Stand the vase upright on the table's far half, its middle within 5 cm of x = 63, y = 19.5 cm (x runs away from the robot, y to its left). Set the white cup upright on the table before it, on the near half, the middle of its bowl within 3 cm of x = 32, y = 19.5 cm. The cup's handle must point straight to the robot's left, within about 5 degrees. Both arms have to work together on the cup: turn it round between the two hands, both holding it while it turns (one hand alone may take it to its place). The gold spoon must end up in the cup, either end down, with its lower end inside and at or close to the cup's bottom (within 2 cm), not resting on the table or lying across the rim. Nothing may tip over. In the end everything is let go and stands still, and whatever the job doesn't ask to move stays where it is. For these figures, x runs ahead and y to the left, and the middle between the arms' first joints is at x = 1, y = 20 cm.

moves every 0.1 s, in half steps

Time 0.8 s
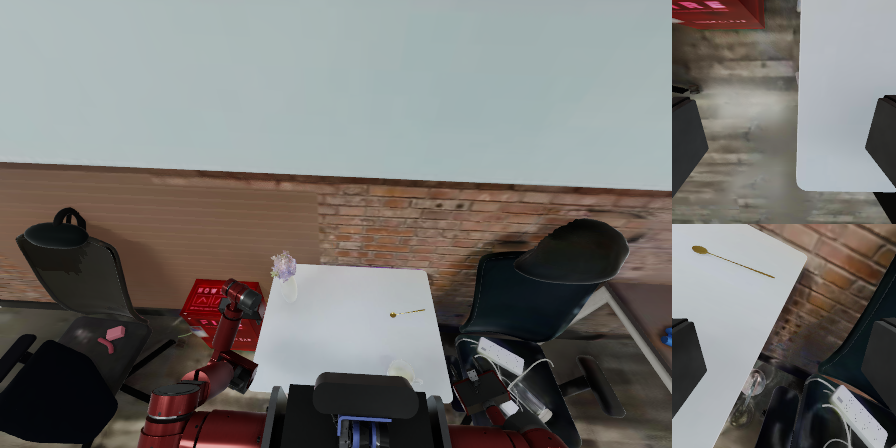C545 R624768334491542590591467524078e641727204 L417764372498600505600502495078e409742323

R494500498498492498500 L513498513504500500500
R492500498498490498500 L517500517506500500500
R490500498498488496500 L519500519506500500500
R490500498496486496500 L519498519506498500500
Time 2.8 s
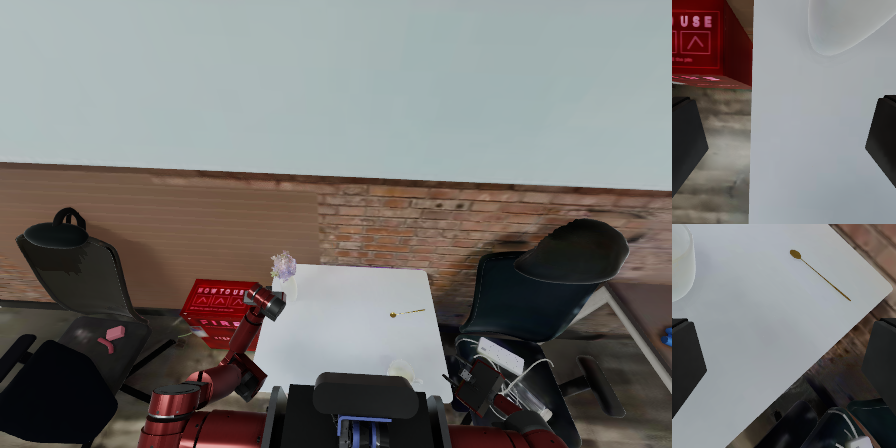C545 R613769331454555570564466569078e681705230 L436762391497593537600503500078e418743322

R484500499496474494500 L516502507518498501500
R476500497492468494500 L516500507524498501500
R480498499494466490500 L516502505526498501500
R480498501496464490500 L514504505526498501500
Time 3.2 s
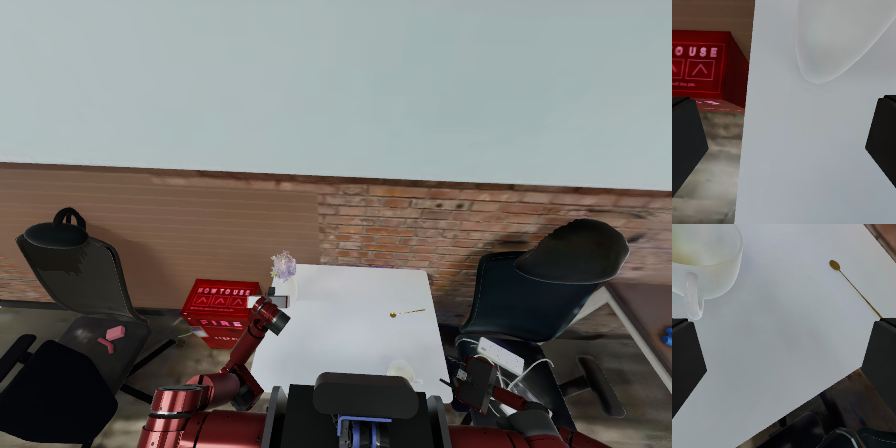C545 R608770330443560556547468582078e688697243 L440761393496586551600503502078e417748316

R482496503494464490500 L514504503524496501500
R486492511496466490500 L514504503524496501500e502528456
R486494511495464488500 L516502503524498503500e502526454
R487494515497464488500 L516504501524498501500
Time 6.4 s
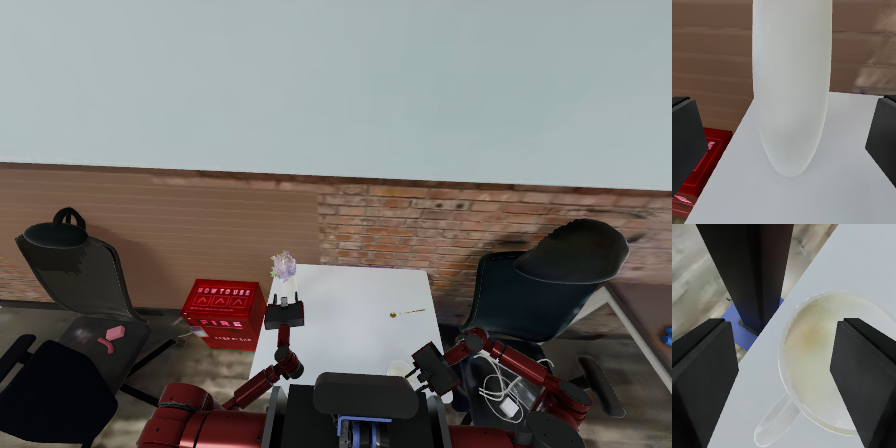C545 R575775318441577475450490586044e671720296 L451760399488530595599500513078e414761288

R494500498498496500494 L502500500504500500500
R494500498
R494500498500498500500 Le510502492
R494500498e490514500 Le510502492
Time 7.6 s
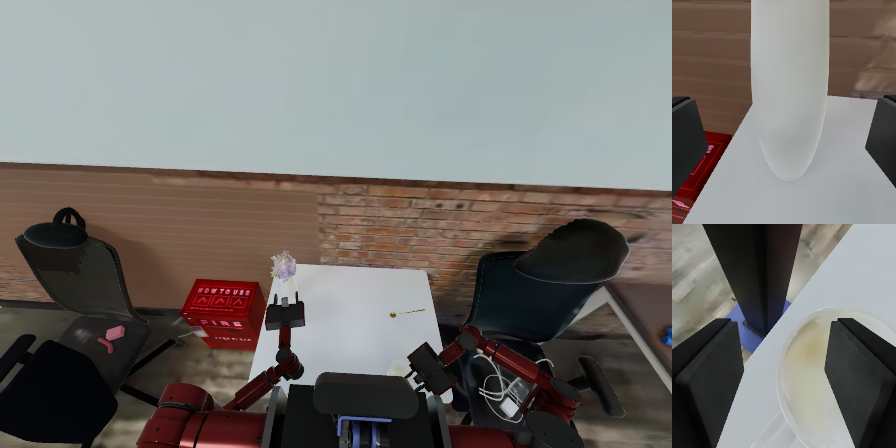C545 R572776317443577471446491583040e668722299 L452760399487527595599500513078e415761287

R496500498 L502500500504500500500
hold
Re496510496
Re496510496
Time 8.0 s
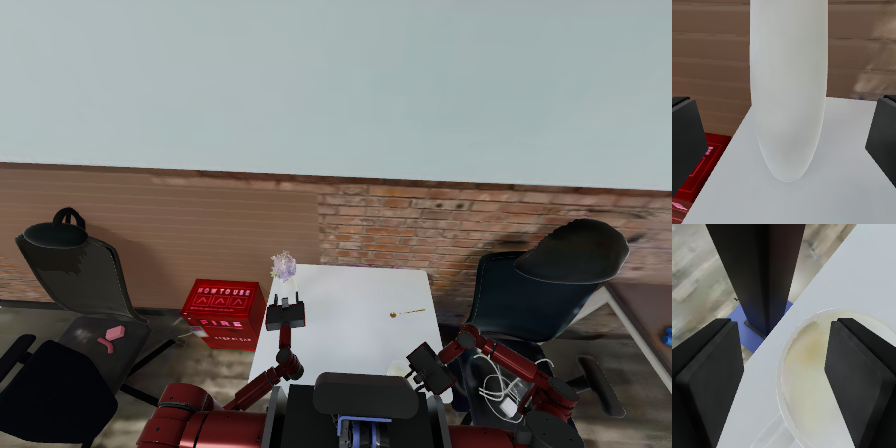C545 R572776317444577470445492583040e667723299 L452760399487526596599500513078e415761286

hold
hold
hold
hold
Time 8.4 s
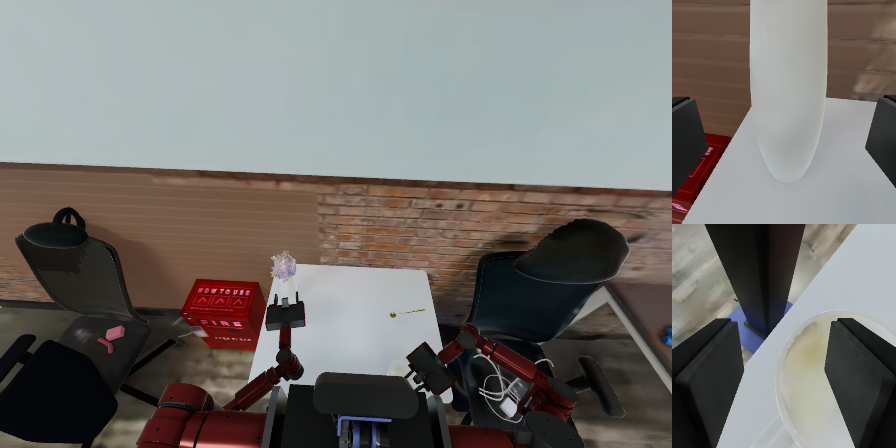C545 R572776317443577470445492583040e667723299 L452760399487526596599500513078e415761286

hold
hold
hold
R502506504 L499498512
R504514506 L497498524
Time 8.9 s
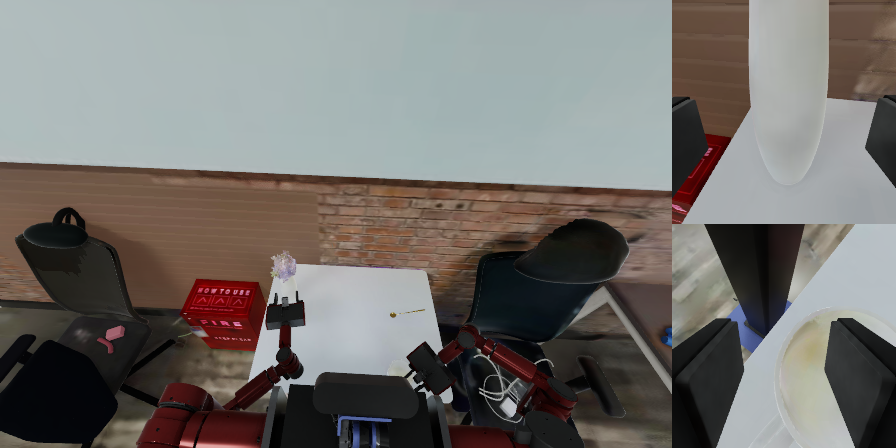C545 R572776317443577470445492583040e667724299 L452760400487526596599500513078e415761287

R504516506 L495496528
R504512504 L497496522
R502512502 L497496522
R500512500 L497498524
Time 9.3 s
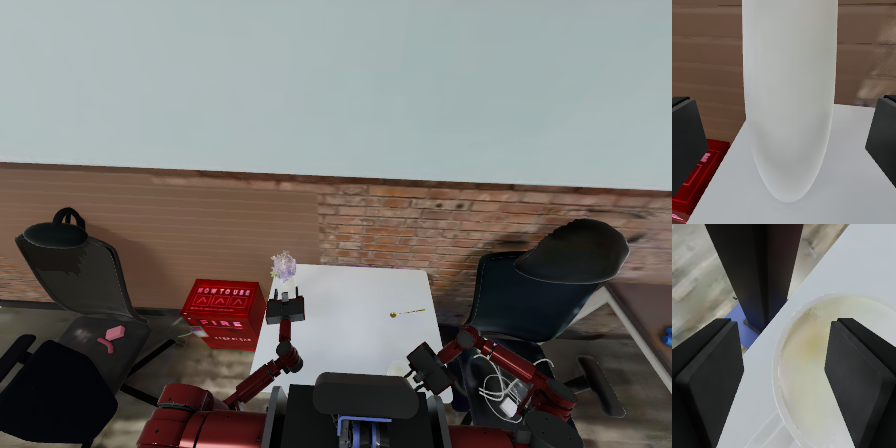C545 R573780318443577470445492583040e666724299 L451760406487526596599500513078e415760291

R500512500 L497498524
R502512500 L497498522
R502512500 L497498520
R500510500 L499498518
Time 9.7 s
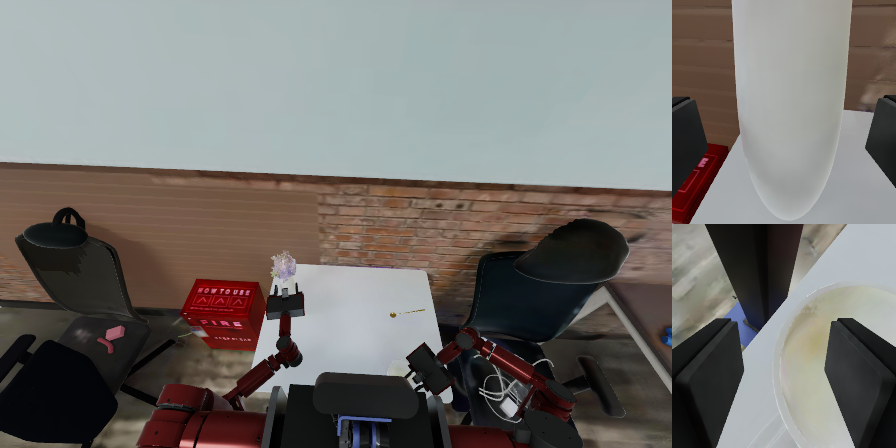C545 R573782318443577470445492583040e666725298 L451760410487526596599500513078e415759295

R500508500 L499498516
R500508500 L499498514
R500508500 L499498512
R500504500 L498498510
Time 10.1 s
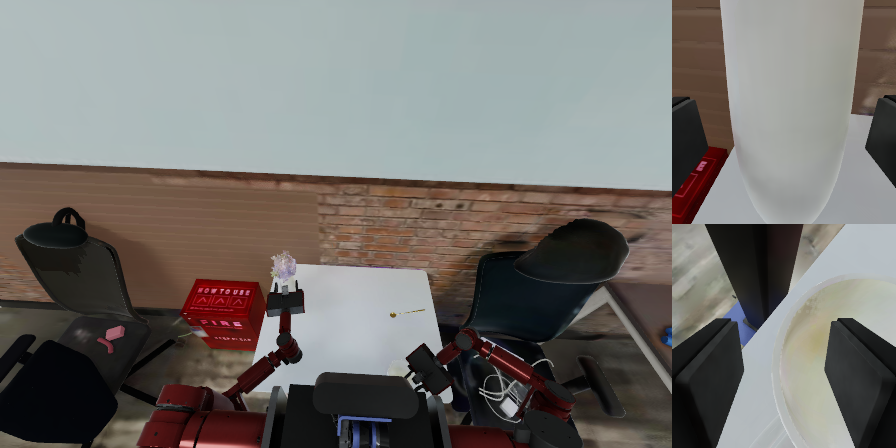C545 R573783318443577470445492583040e666726298 L450760413487526596599500513078e415758297

R500504500 L498498508
R500506500 L498500508
R500506500 L500500510
R500504500 L500498508
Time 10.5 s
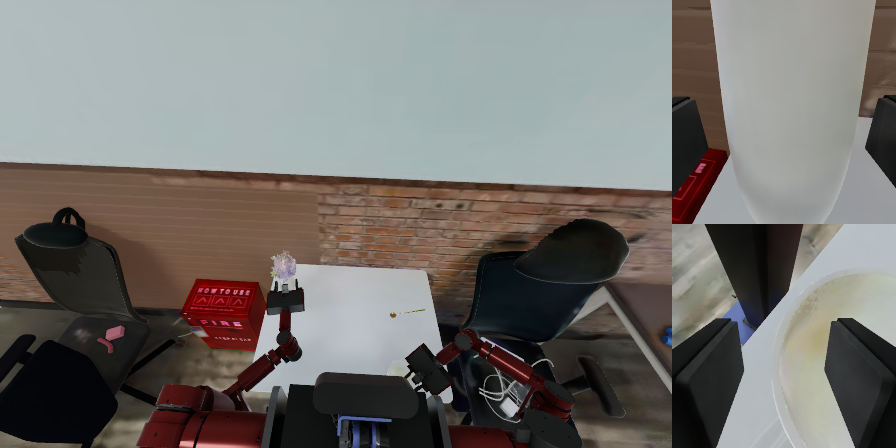C545 R573784318443577470445492583040e666726298 L450760415487526596599500513078e415758298

R500504500 L498498508
R500504500 L498500506
R500504500 L500500506
R500504500 L500500506
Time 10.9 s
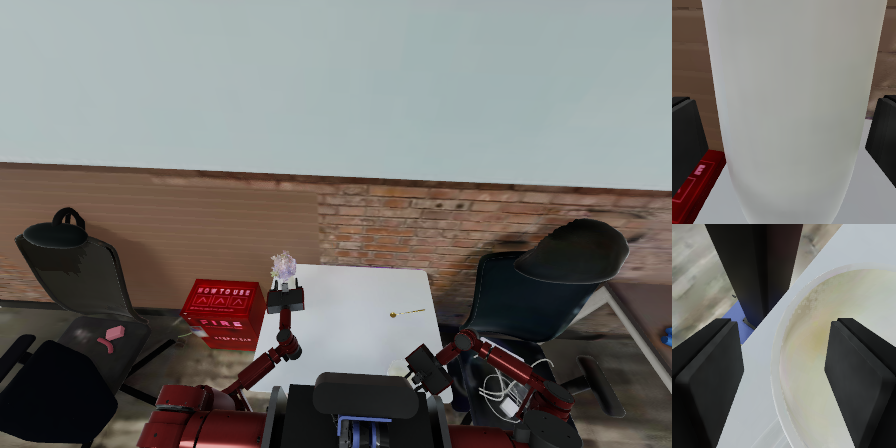C545 R573785318443577470445492583040e665726298 L450760416487526596599500513078e415757299

R500504498 L500498506
L500498504
R500502500 L498500504
R500504500 L498500506
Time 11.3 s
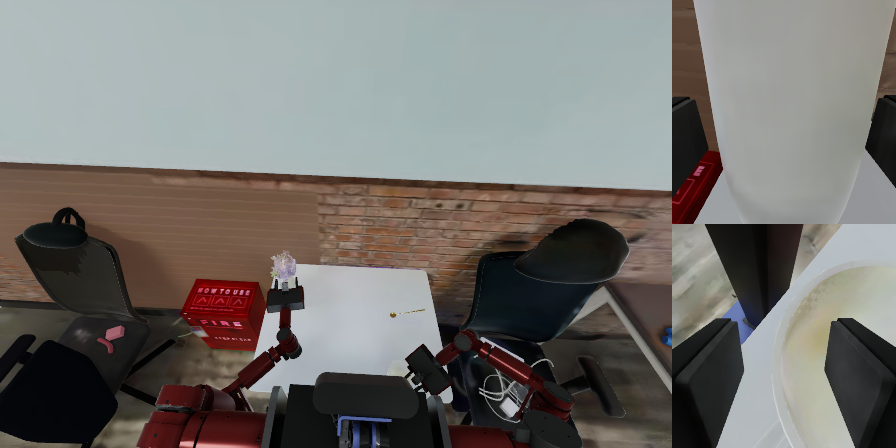C545 R573786318443577470445492583040e665726298 L450760417487526596599500513078e415757300

L500500506
R500504500 L500498504
L500498504
R500502500 L500500506
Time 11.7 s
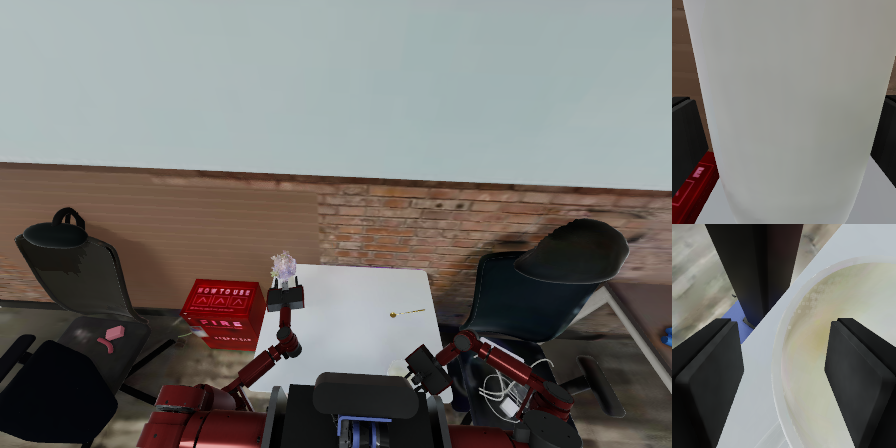C545 R573786318443577470445492583040e665727298 L450760418487526596599500513078e415757301

R500504500 L498500506
hold
hold
hold
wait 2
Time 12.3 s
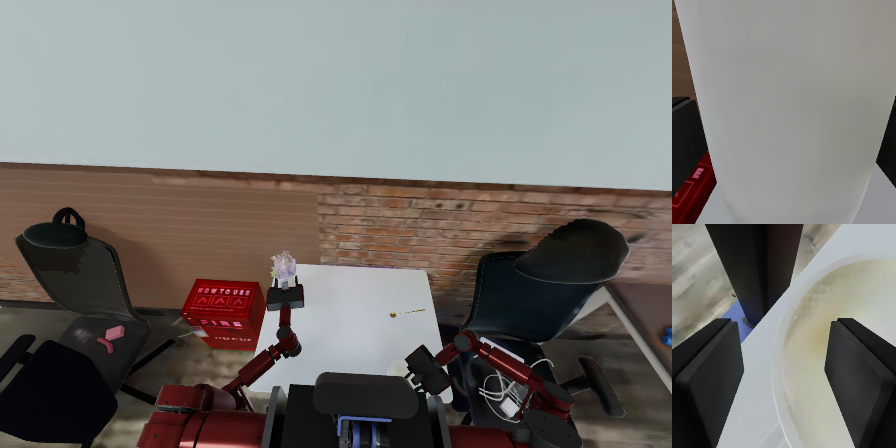C545 R573787318443577470445492583040e665727298 L450760419487525596599500513078e415757301

R500500500500500500460 L500500500500500500460
R500500500500500500460 L500500500500500500460
R500500500500500500477 L500500500500500500460
R500500500500500500492 L500500500500500500460
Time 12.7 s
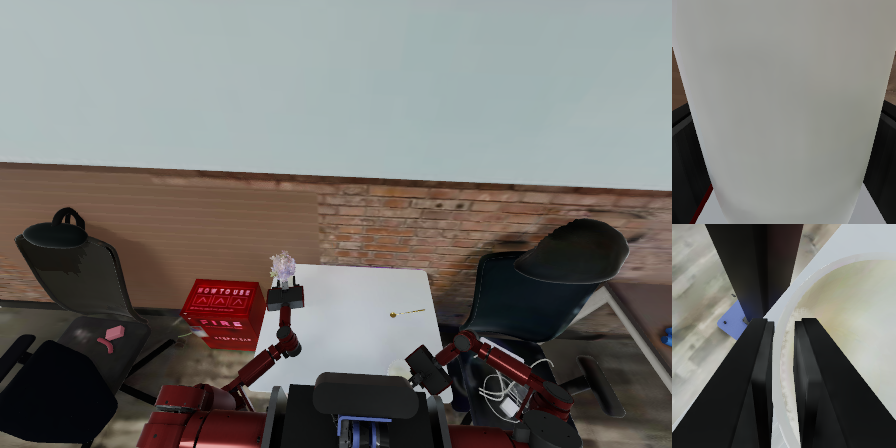C545 R573787318443577470445492583009e665727298 L450760419487525596599500513057e415757301

R500500500500500500492 L500500500500500500460
R500500500500500500492 L500500500500500500460
R500484500 L500484500
R500468500 L500470500
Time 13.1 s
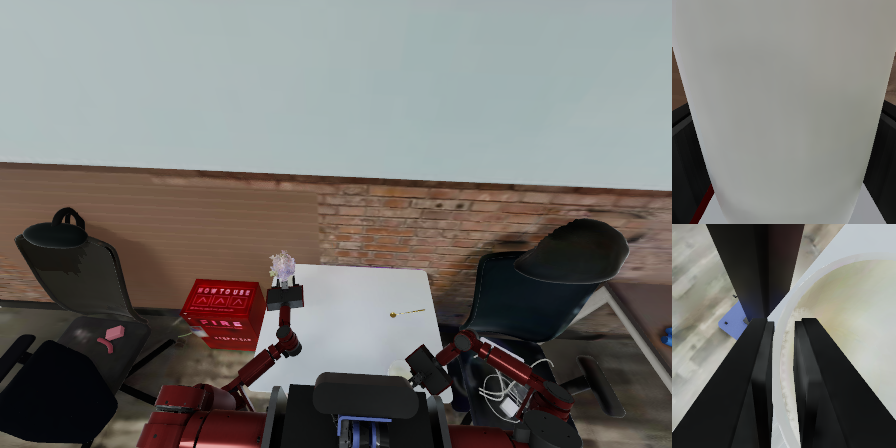C545 R573785318444577470445492583009e666726298 L449758419487526596599500513057e416756301

R500462502 L502462500
R500462502 L502462500
R500476502 L502478500
R500492502 L502492500
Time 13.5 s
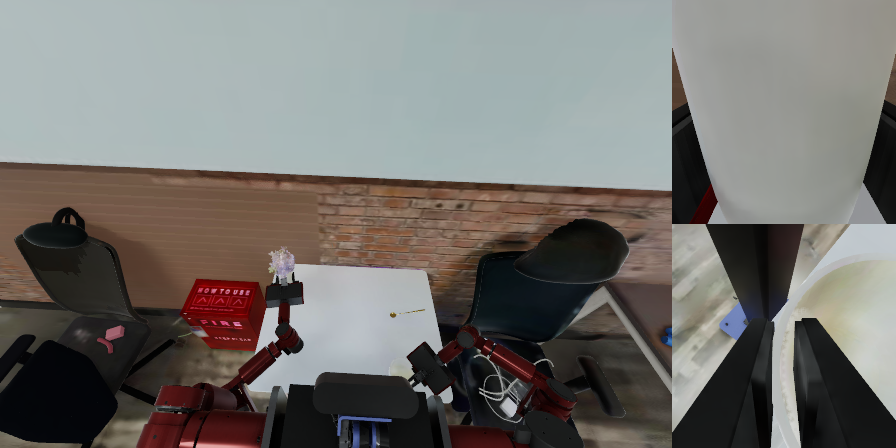C545 R573779318443577470445492583009e666724299 L449752418487526596599500513057e417756302

hold
hold
R492502510e492504506
R472508533502502500492e471514523
R439514557504502502492e440524545
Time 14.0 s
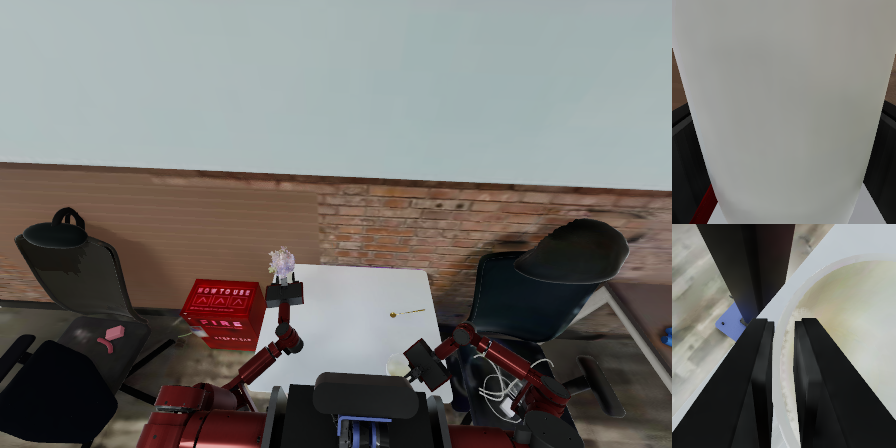C545 R569780323443577471446491583009e661726303 L449752418487526596599500513057e417756302

R409516570e411528560
R387514571e387528565
R373510562e373522560
R370504544e372514548
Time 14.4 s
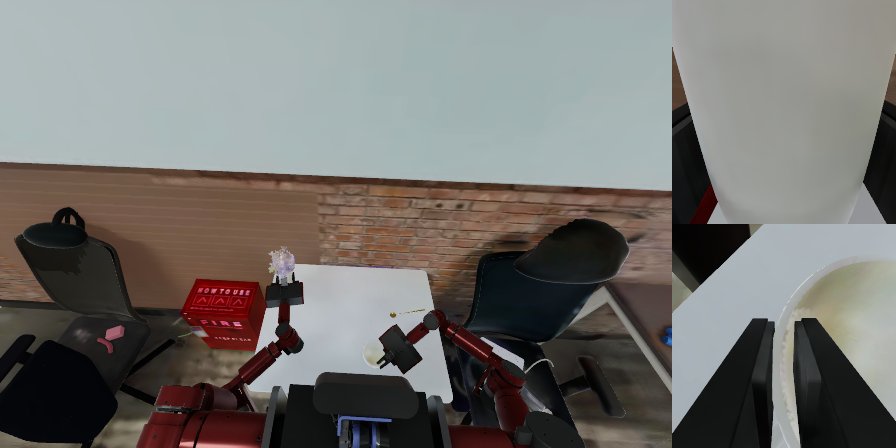C545 R546784338443577472446490584009e639731314 L450752418487526596599500513057e417756302

R381500526e384506535
R404498512498496500492e405502522
R442498503e439498513
R474496499e476498505
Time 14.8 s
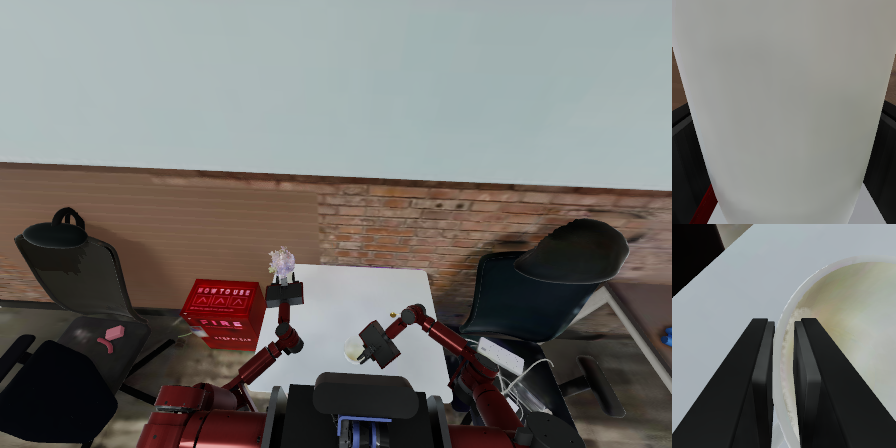C545 R530784340443577471445491583008e622732319 L450752418487526596599500513057e417756303

R496498500
hold
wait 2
L514502505500504502490e504498506
L551504518500514502490e511492516
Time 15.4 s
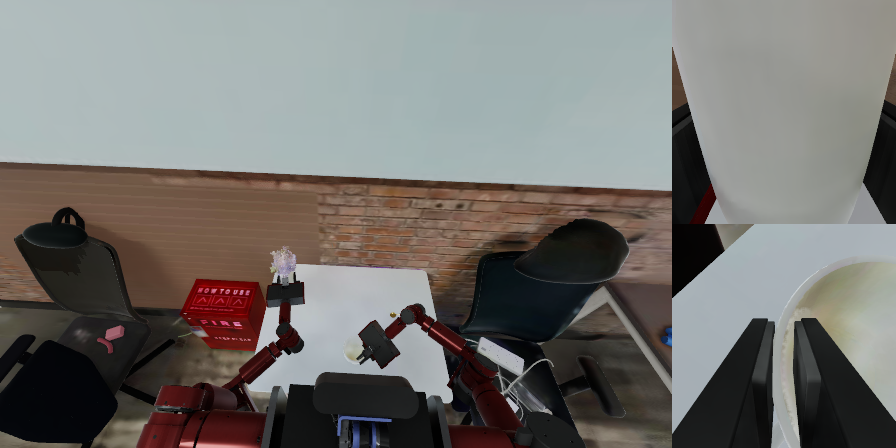C545 R530784340443577471445491583008e622732319 L453753420490525596599500510057e418755304

L595508530498528502490e521486527
L634508534500540502490e528480535
L660508531500546502490e534474542
L673510522500550500490e538466548
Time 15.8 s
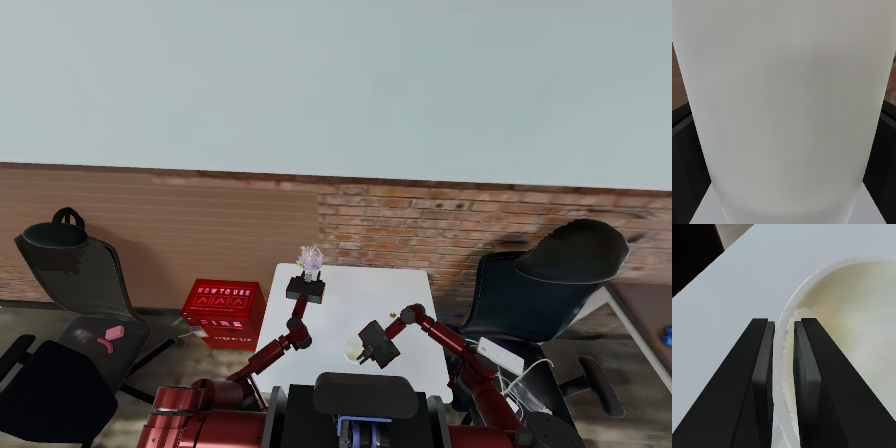C545 R530784340443577471445491583008e622732319 L483755426520526594598502478057e423751311

L675506510500552500490e540462548
L658506499498548500490e538462544
L640500490500542498490e536462538
L615498483500536498490e530466533
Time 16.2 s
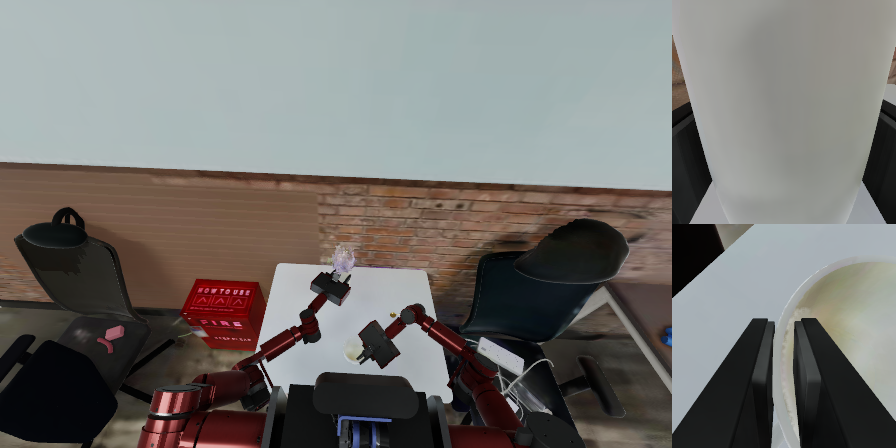C545 R530784340443577471445491583008e622732319 L514757425550526583586501448057e430744319

L583498484500528498490e523472525
L548496490500516498490e515482513
L516498497e506494506
hold
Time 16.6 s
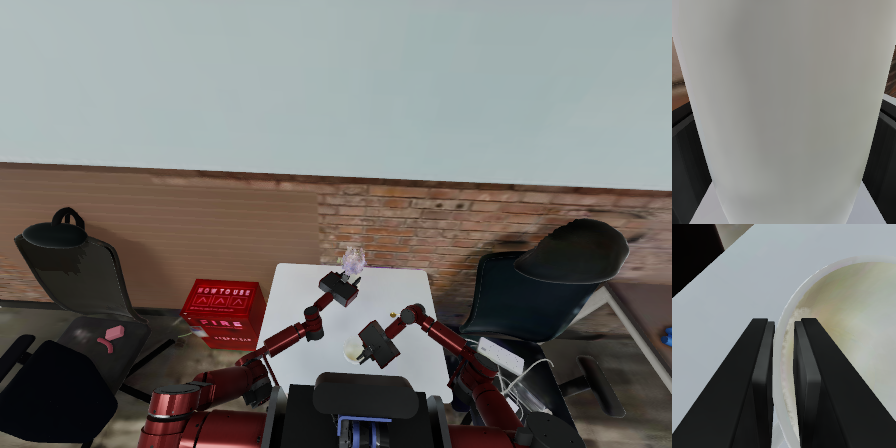C545 R530784340443577471445491583008e622732319 L525756422560526575578500437057e433740322

hold
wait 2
L500502500
L500504500
L500504500
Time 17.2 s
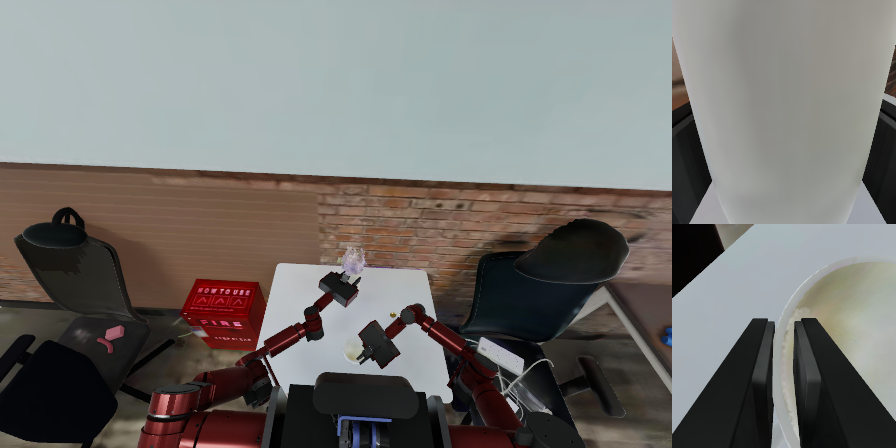C545 R530784340443577471445491583008e622732319 L525756423560526575578500438057e434740322

L500504500
L500504500
hold
L500504500
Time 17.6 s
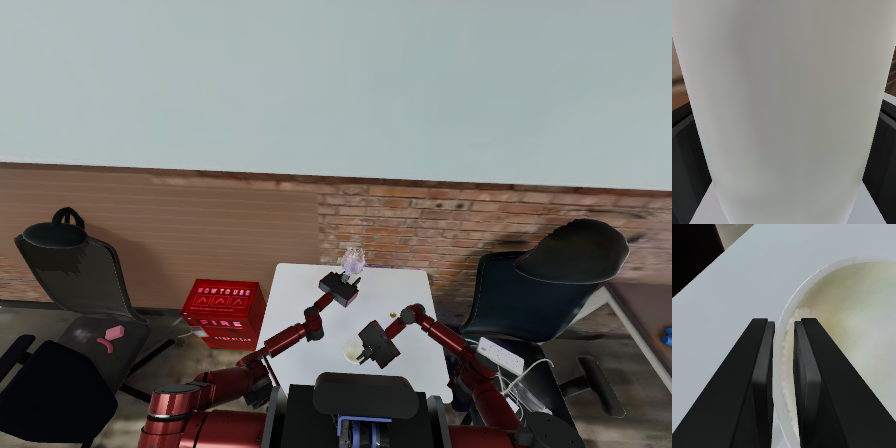C545 R530784340443577471445491583008e622732319 L525757423560526575578500438057e434741322

L500506500
L500504498
L500504498
L500504500
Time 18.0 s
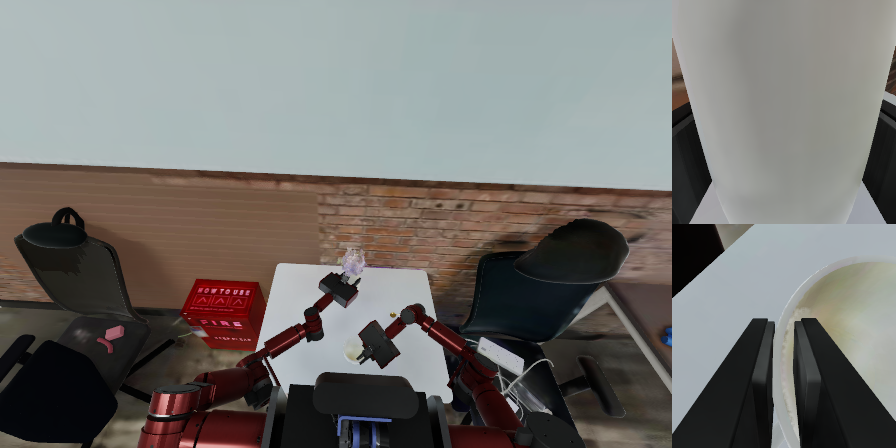C545 R530784340443577471445491583008e622732319 L525758422560526575578500437057e434741321

hold
L500504500
L500504500
hold
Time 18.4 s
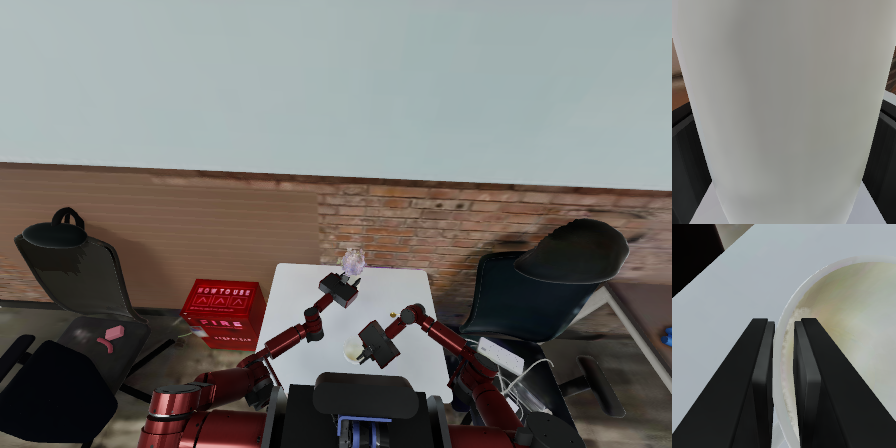C545 R530784340443577471445491583008e622732319 L525758423560526575578500438057e435741320

L500504500
L500506500
hold
L500504500
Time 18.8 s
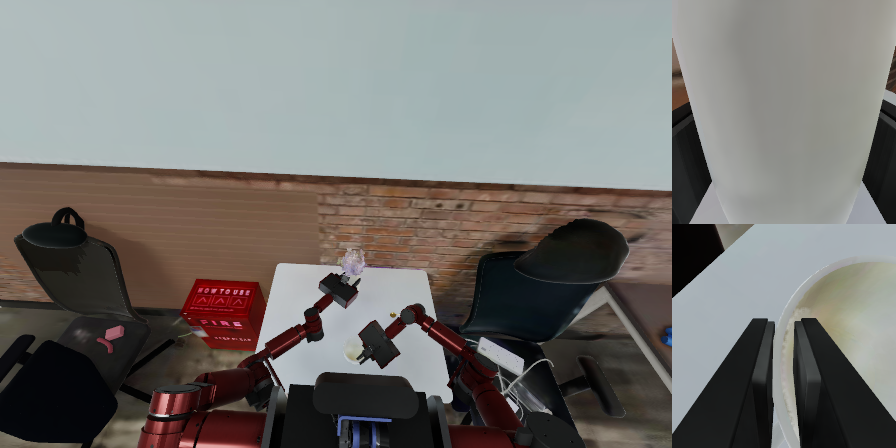C545 R530784340443577471445491583008e622732319 L525759423560526575578500438057e435741320

L500504500
hold
L502504498
L500506500
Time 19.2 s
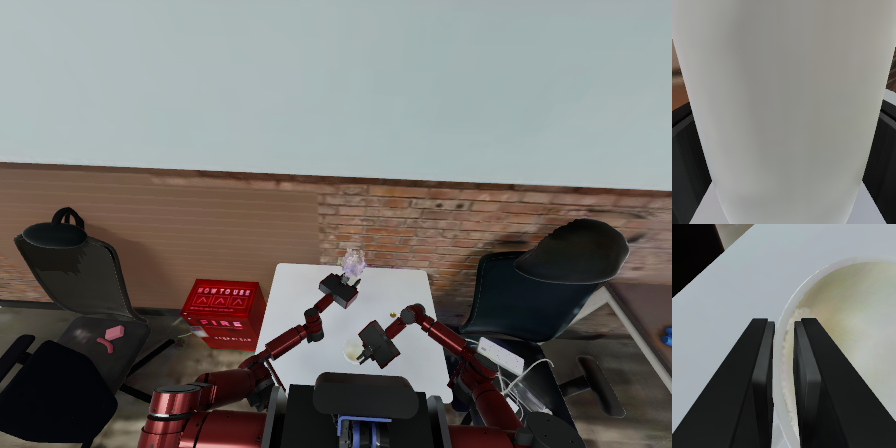C545 R530784340443577471445491583008e622732319 L525760423561525575578500437057e436741319

L500506500
L500506500
L500500500
hold
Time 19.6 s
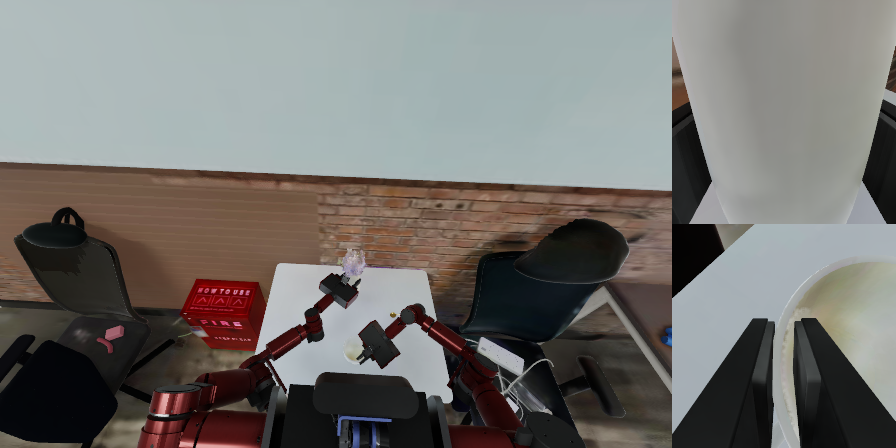C545 R530784340443577471445491583008e622732319 L526760423561525575578500437057e437741319

hold
hold
hold
L500502500500500500523
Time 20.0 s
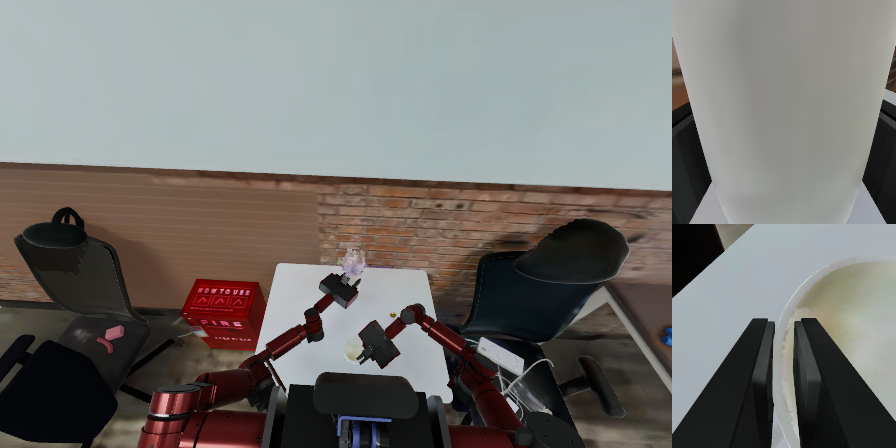C545 R530784340443577471445491583008e622732319 L526760423561525575578500437057e436741319

L500502500500500500523
L500502500500500500516
hold
hold
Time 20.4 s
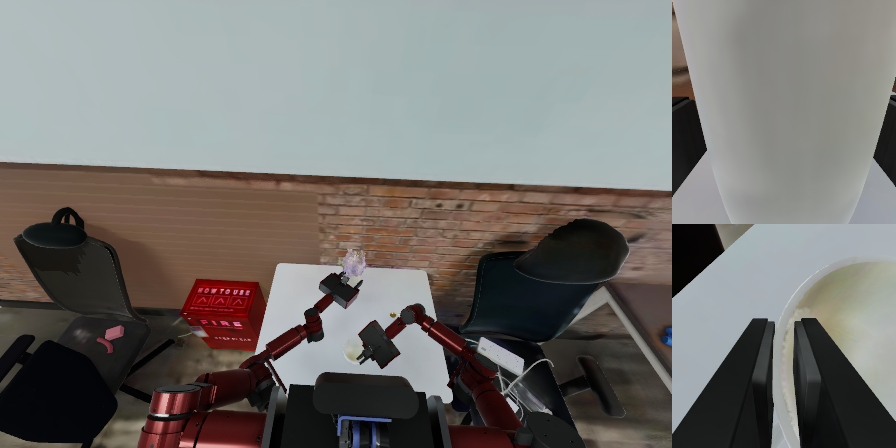C545 R530784340443577471445491583008e622732319 L525760423560525575578500438079e437741319

hold
L494498490
L485496481
L483500479
L483500479
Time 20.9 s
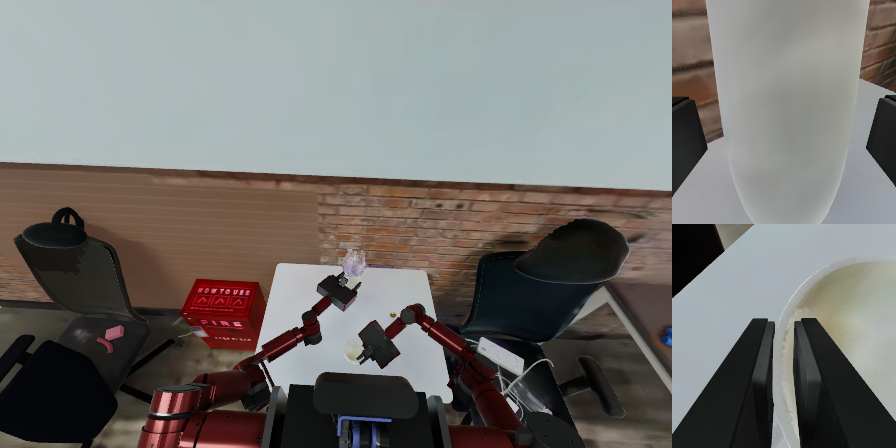C545 R530784340443577471445491583008e622732319 L523759419560525575578499438079e431744319

L481498479
L481498479
L481500479
L481500479
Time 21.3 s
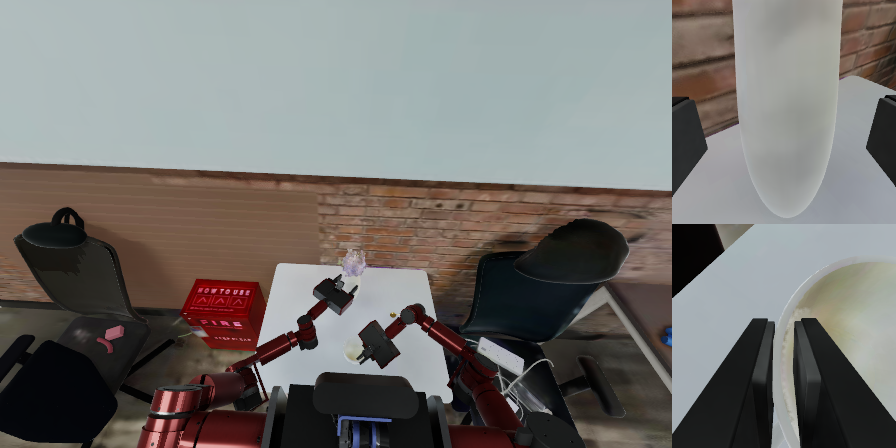C545 R530784340443577471445491583008e622732319 L519759414560525575578500438079e423746318

L485500483
L467468486502500500484
L449438486500500500484
L447432490502502502479
